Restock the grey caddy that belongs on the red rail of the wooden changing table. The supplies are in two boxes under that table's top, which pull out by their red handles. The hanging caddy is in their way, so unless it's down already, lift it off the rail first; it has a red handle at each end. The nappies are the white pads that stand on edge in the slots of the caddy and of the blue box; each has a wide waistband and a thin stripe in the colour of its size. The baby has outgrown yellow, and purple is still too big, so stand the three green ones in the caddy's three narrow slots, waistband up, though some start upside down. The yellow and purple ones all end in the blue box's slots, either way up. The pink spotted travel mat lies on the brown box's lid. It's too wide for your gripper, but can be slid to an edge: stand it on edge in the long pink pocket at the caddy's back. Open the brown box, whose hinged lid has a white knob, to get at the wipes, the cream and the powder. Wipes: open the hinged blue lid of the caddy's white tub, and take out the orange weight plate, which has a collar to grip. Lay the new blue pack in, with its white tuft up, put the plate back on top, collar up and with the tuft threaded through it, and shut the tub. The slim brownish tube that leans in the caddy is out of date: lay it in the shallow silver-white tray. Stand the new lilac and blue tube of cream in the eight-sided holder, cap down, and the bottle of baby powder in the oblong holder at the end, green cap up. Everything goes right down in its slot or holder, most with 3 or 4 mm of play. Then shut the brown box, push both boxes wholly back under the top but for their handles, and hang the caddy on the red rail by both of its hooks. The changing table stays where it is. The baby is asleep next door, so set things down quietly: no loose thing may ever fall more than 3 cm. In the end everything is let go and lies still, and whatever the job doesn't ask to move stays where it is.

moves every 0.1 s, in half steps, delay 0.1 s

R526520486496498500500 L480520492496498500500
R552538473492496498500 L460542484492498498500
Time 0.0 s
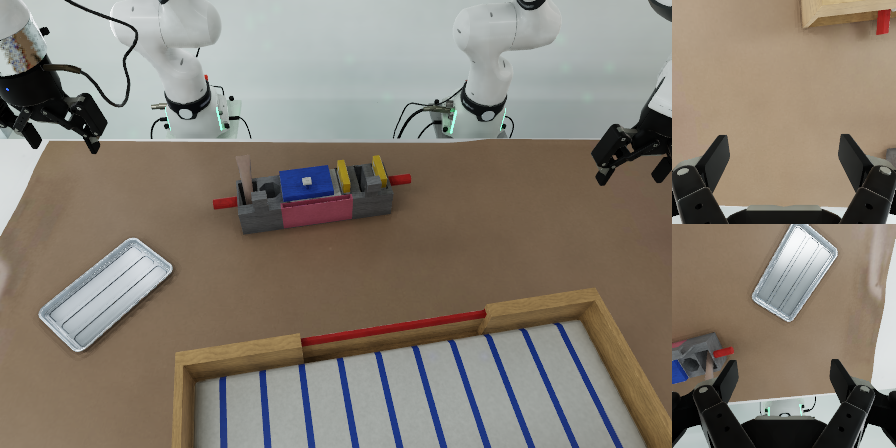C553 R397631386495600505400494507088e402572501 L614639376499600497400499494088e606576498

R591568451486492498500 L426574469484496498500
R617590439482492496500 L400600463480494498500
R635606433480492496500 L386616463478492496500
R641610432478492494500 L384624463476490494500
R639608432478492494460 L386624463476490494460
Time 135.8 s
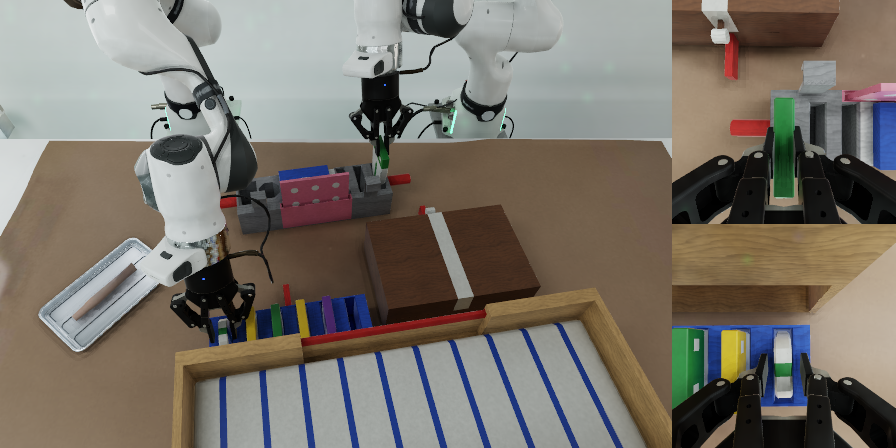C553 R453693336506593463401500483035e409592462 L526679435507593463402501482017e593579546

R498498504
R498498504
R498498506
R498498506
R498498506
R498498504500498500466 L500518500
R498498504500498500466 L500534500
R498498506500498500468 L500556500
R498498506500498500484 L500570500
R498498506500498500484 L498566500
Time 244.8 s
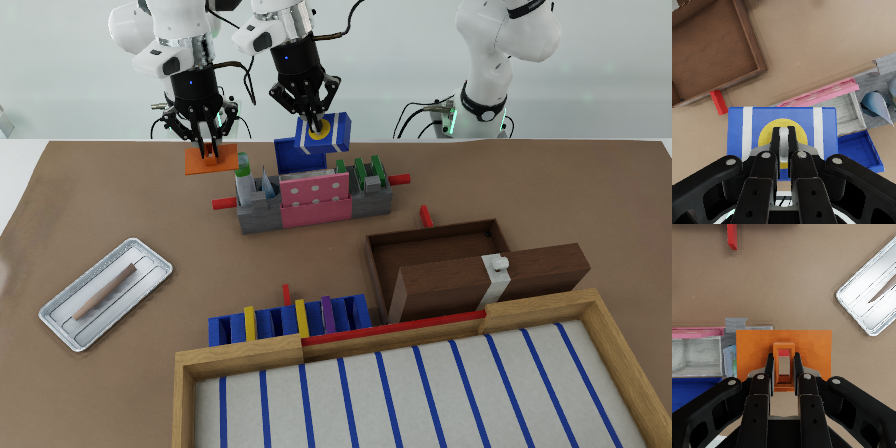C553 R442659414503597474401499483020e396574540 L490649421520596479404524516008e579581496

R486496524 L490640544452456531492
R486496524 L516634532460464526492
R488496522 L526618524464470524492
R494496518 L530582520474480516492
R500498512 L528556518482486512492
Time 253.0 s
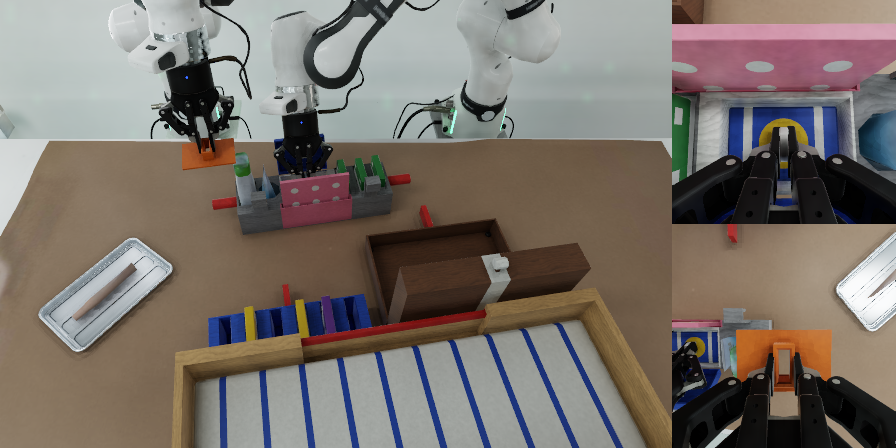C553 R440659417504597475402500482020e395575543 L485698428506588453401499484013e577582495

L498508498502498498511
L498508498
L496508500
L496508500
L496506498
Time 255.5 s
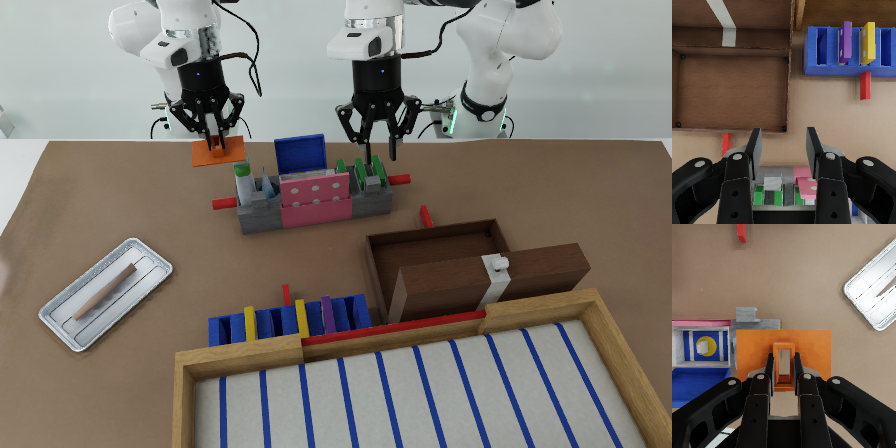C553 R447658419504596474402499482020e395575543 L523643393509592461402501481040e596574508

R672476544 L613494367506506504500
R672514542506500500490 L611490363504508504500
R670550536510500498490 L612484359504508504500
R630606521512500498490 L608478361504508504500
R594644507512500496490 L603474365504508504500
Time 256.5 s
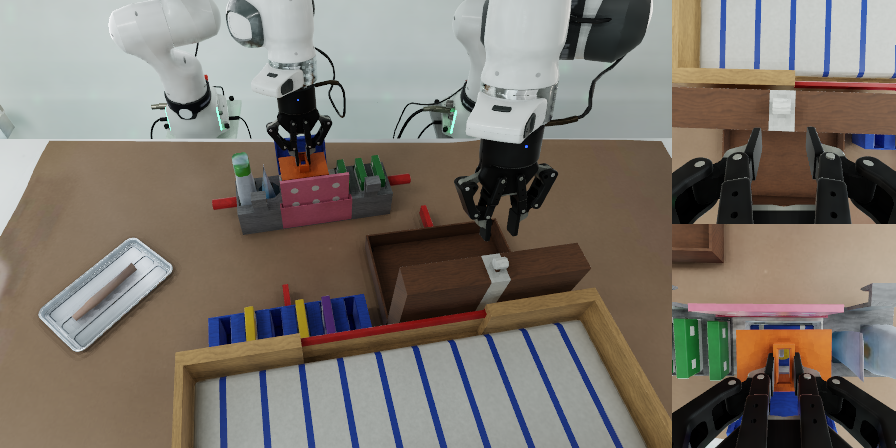C553 R484682430505596474402500481020e407571526 L560640353508594466402501481040e595579489

R502544490 L510488486502506504500
R502532492 L510490492500506504500
R502526492 L510492494500506504500
R502522492 L510492494500506502500
R502518492 L510492496500506502500
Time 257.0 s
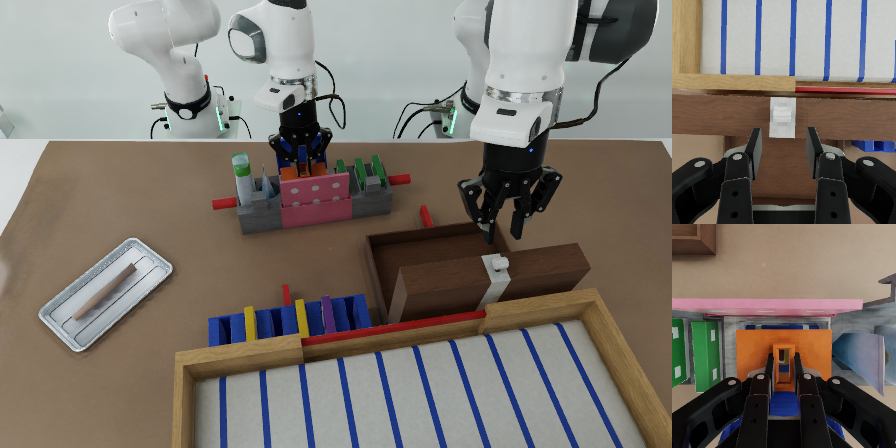C553 R484689430505596474402500482020e409571521 L561639351507594467402501482040e595580487

R502516490 L510492496
R502514490 L506496498
R502512490
R502512490
R502510490 L496498502
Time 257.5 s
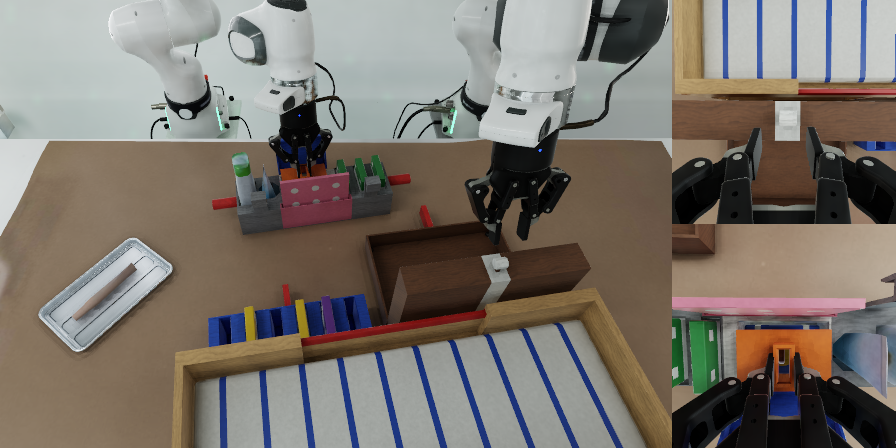C553 R484690430505596474402500482020e410571521 L563638350506594467401501484040e595580487

R502510492 L496498502
R504506494 L496498502
R506502496
R506498496
R506494496
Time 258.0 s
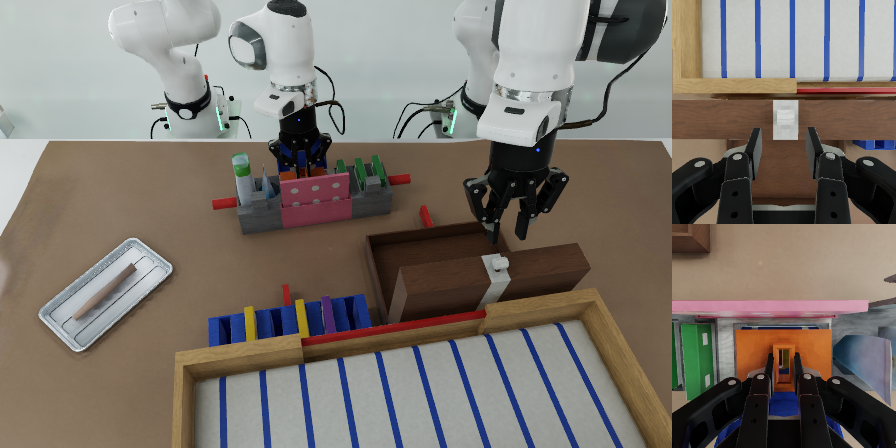C553 R484692429505597474402500482020e411571519 L562638351506594467401501484040e595580487

R504494496
R502496498
hold
hold
hold
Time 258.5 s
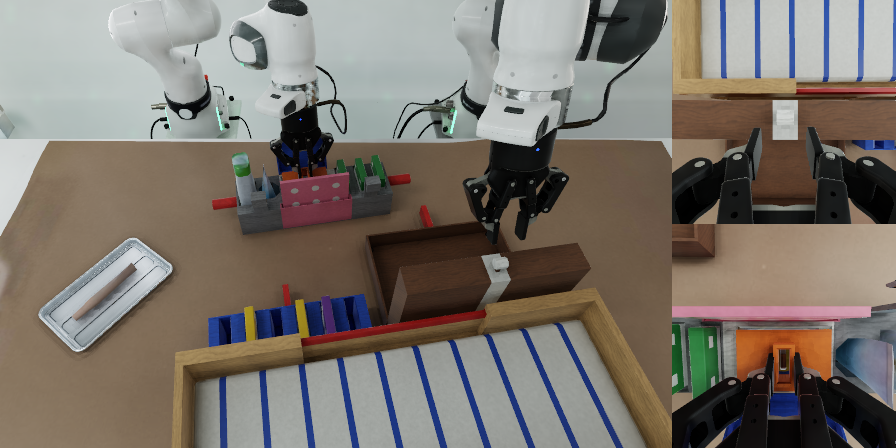C553 R485691428505596474402500482020e411571519 L562638351506594467401500484040e595580487

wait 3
R498504502 L502518496
R498510502 L504534490
R500514500498500500490 L504546486
R500516500 L504552484
R502516500 L502552482
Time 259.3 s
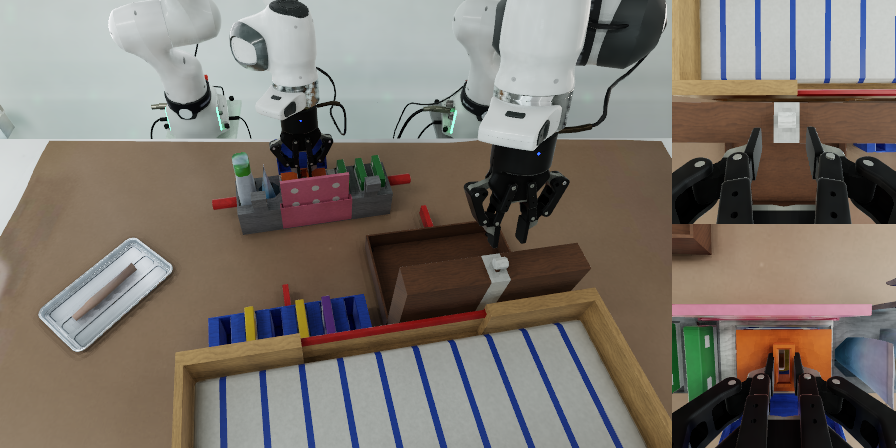C553 R484692428504597474402499482020e411571518 L563641350506594466401500484040e595580487

R504512500 L500540484
R502512500 L500534486
R500514500 L500530488
R500518500496500498490 L500530488
R500518500 L500528490
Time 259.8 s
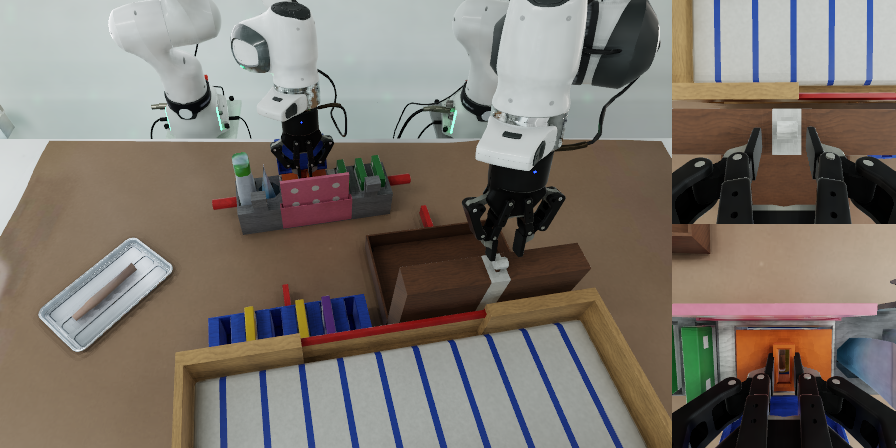C553 R485693428504596474402499482020e411571517 L563646348505594466401500484040e595581485

R500522502 L500528490
R500522502 L502526490
R500518502 L502522490
R500514504 L502518492
R500508504 L500516492
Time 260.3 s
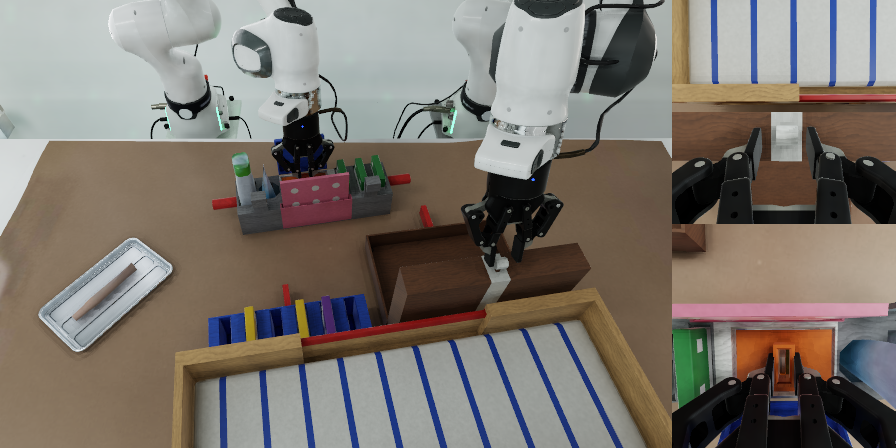C553 R485695428503596474402498483020e412571515 L563648347505594466401500484040e595581484

R500506504 L500514494
R500504504 L500514494
R500504504 L500514494
R498504504 L500512494
R496504504 L500510496
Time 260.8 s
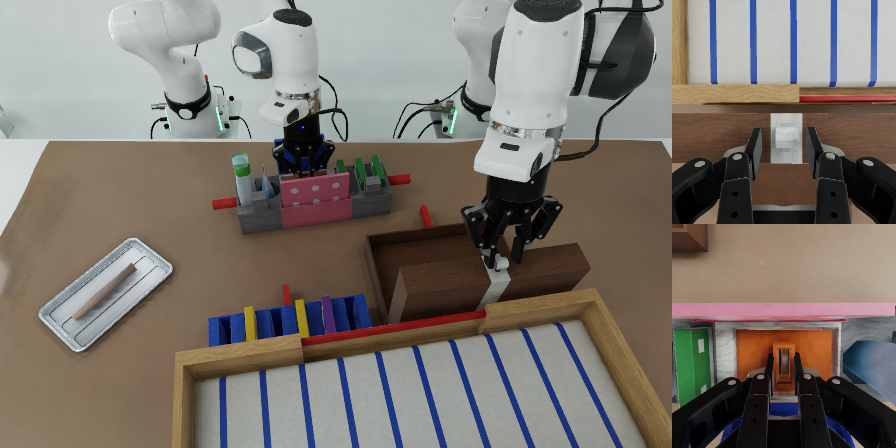C553 R485696428504596473402499482020e412571515 L563649347505594467401500484040e595582484

R496502504 L502504498
R496498502
R496496500 L502496500
R496494498 L502496500
R498494498 L502496500
R498494500 L502496500
R498494500 L502496500
R498494500
R498494500
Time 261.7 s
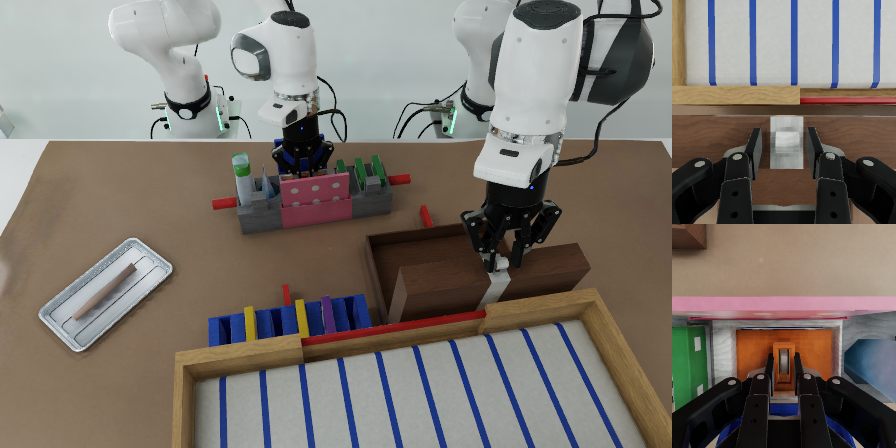C553 R485697429505596473402500482020e413571515 L563650346505594467401500484040e595582483

R498496500 L498496502
R498496500 L498496502
hold
hold
R498502502
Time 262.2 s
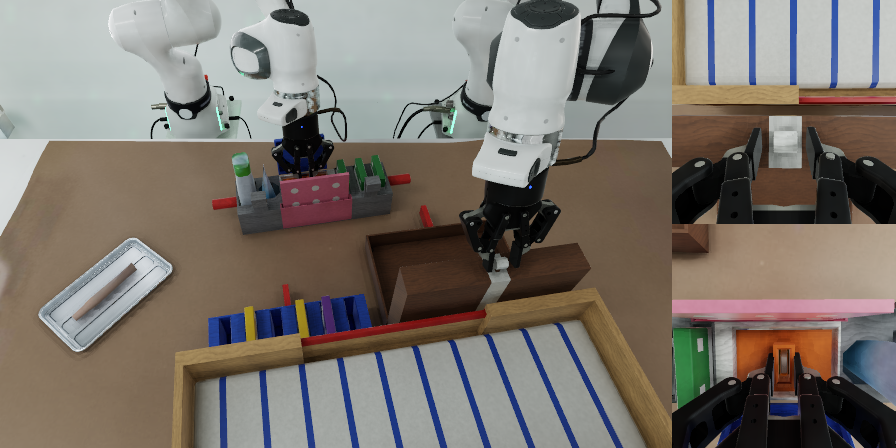C553 R485696428505596472402500482020e412571516 L562650346506594467401500484040e595582483

R496502502
R498502502
hold
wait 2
R498506502 L502502500500500500460
R498512502 L502502500500500500460
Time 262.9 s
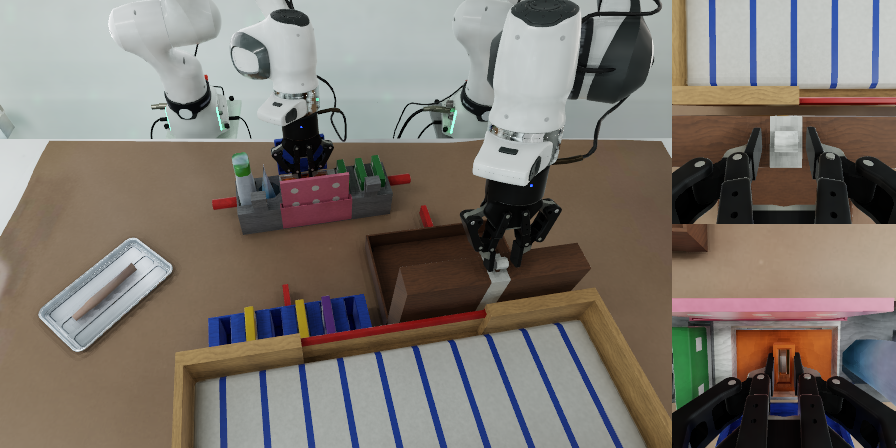C553 R485696428505596472402500482020e412571516 L563650346506594466401500484040e595582483

R500516500 L500502500500500500461
R502520500 L500502500500500500476
R504518498 L500502502500500500481
R504518498 L500502502500500500481
R504518498502502498514 L500502502500500500481
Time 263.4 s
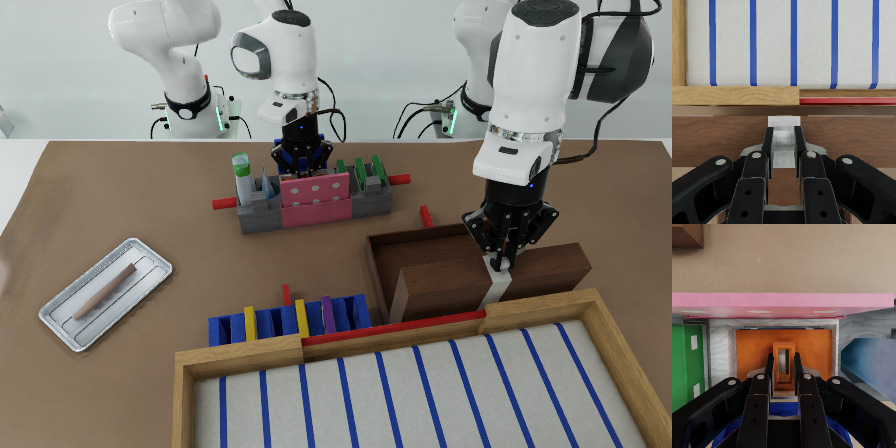C553 R484697429504596472402498482020e412571516 L563650346506594466401500484019e595582483

R504518498502502498514
R504516498502500498514
R506516498502500496507
R510512498
R512510498
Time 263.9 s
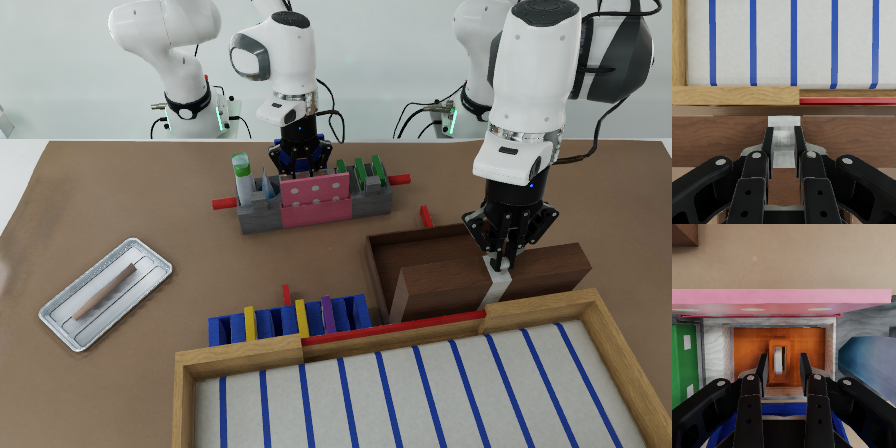C553 R484698429503596471402498483034e413571516 L563650346506594466401500484019e595582483

R510508498
R508506498
R506502498
R504498498
R504496498
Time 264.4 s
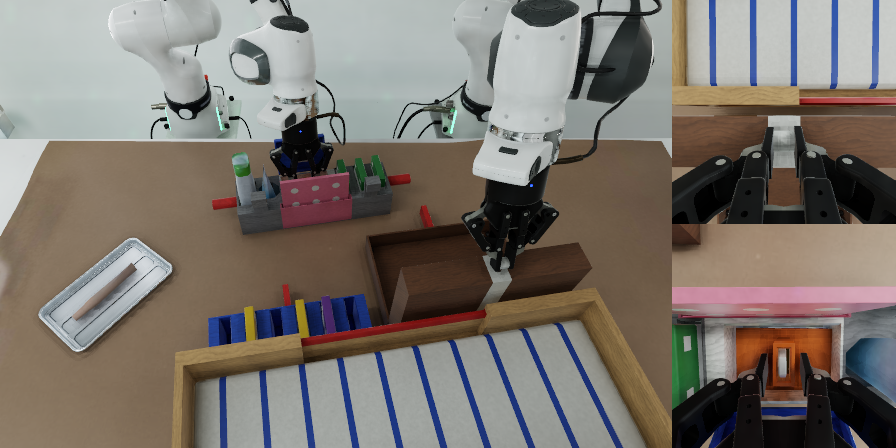C553 R485700429505596472402500482035e413571514 L563650346506594466401500484019e595582484

R502474502 L498500524
R500454510 L493498546
R498426516500500502506 L489498574
R494402526500500502506 L485500596
R490400528500498504505 L487502594
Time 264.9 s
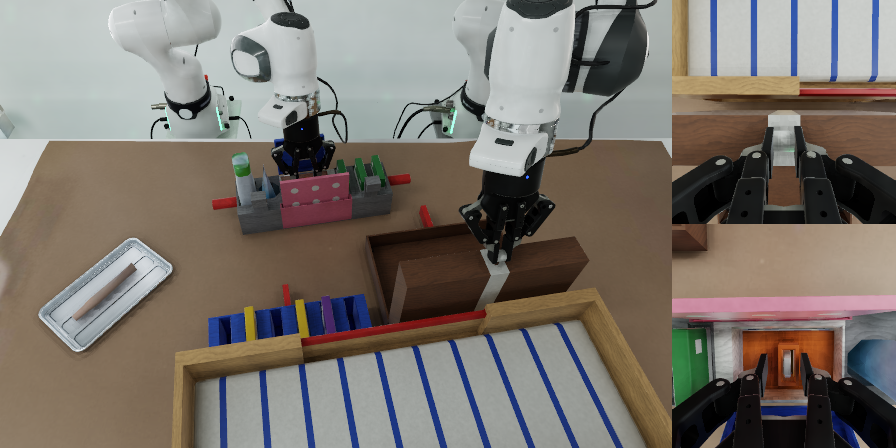C553 R486696429506596472401501484038e412571516 L562649351506594466401500484019e596580487

R486390532 L487508594
R482388534 L487514592
R482390534 L487518586
R479406558504496500500 L487524586
R477424582506494500500 L487530586
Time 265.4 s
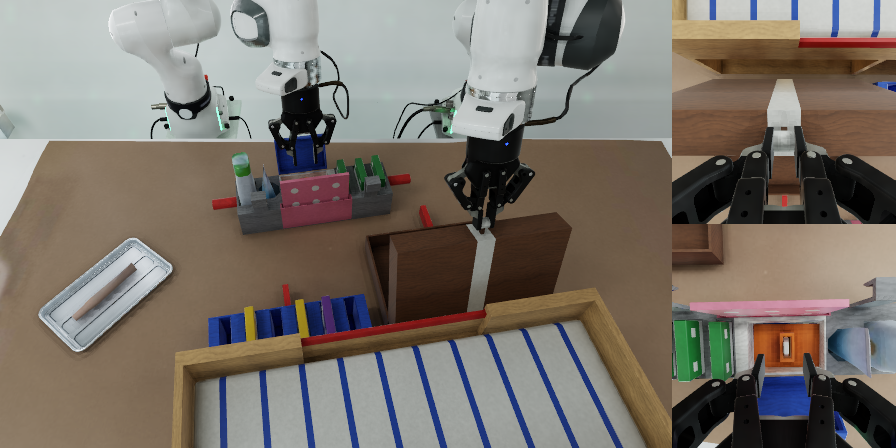C553 R485680431503596471401499484041e407572528 L559650367506594466401500483019e599576500

R475440598506494498500 L489532582
R471462610504494498500 L489538582
R463480618504494498500 L489544580
R459494612504496498500 L491542572
R461504592 L491550570
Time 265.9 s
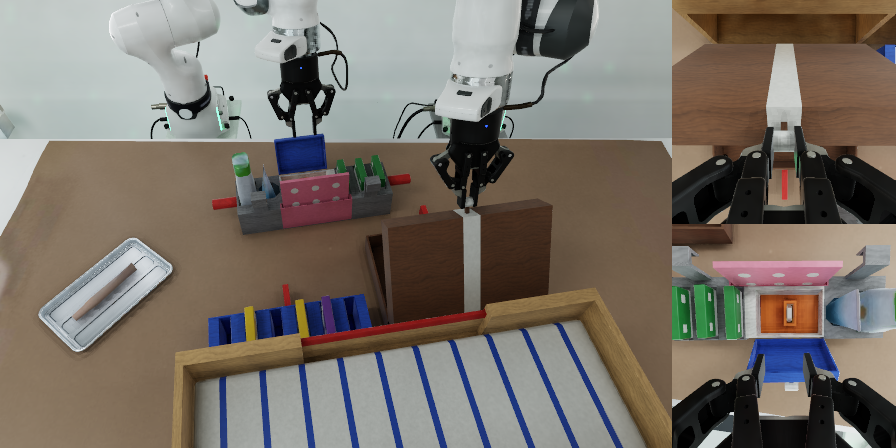C553 R484673446503596473402498482041e400574540 L556657384506594467401501484019e602574512

R465510570 L491554568
R471510552 L493548558
R478510542 L493550556
R486506536 L493552554
R488504534 L493544546
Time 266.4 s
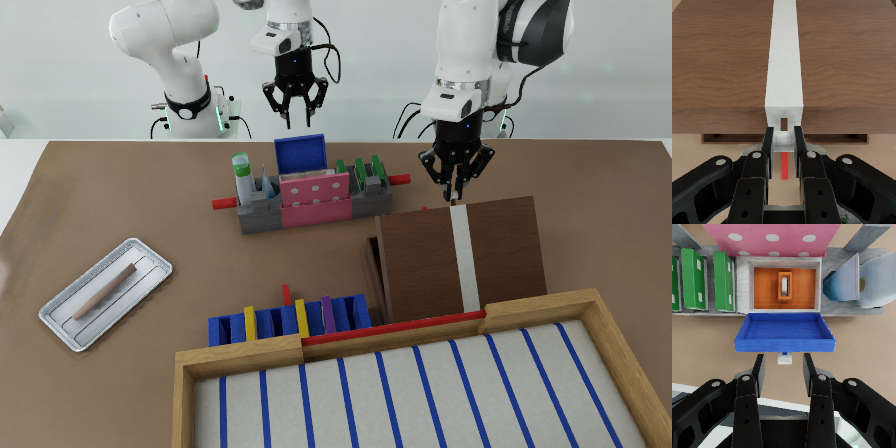C553 R481675452502596474402497482041e395576546 L555668395506594468401501484019e604573518

R490500532 L494550542
R492500532 L494554542
R492498530 L496546534
R492496528 L496550532
R492494526 L496548526
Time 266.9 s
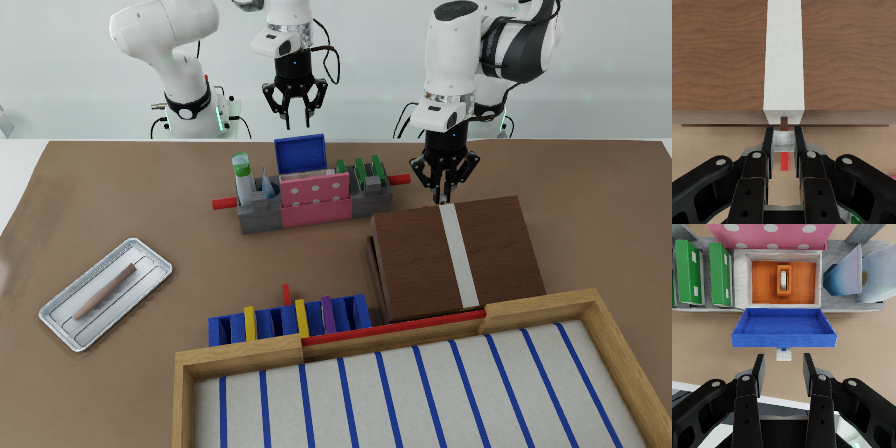C553 R481677454502597474402497482041e395576546 L554681404506594468401501484019e604573520

R492494524500500494500 L496544518
R494492524500500494500 L496540510
R492492520 L496534500
R492490512 L496528494
R494490506 L494520486
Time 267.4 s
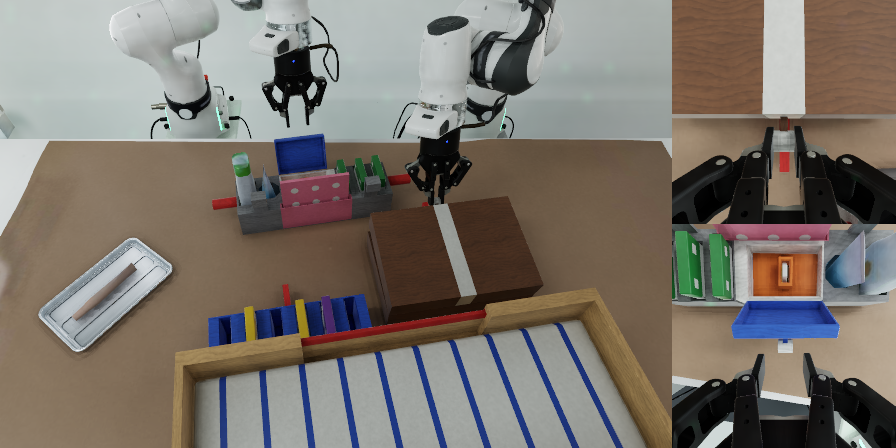C553 R480677456503597475402499482041e393577548 L554691411506594467401501485019e603573520

R496492500 L494516484
L494514482
L494514482
R502502498 L492514482
R504504498 L492514482
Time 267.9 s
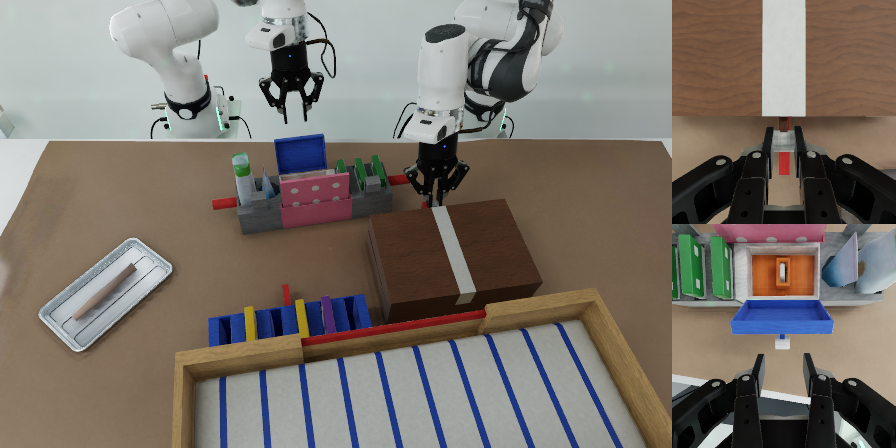C553 R479675457505596473402500482041e391578551 L554696412506594467401501485019e602573518

R504504498 L492512480
R504504500 L494506480
R504504500 L494502478
R504504500 L494498478
R504504500 L494498478
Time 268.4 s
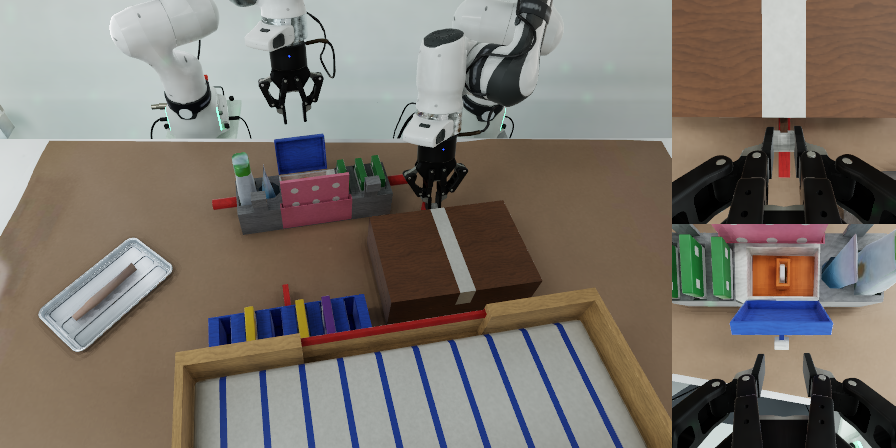C553 R479675457505596473402500482041e391578551 L553697412506594467401501485019e601573517

R504504500 L494498478
R506502500 L494498478
R506500500 L494498480
R506496498 L494498480
R506496498 L494498482
